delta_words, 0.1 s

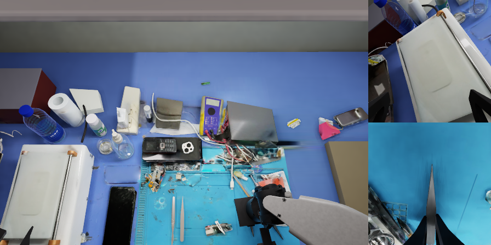R 183 731 64, 1 100 1, -99 1 -14, 9. L -368 556 25, -1 64 77, 84 42 -34, 89. Camera 743, 0 91 42, 100 0 0

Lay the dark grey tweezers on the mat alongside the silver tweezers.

R left 1 up 24 near 3 tipaway 0 close 9 L right 0 tipaway 0
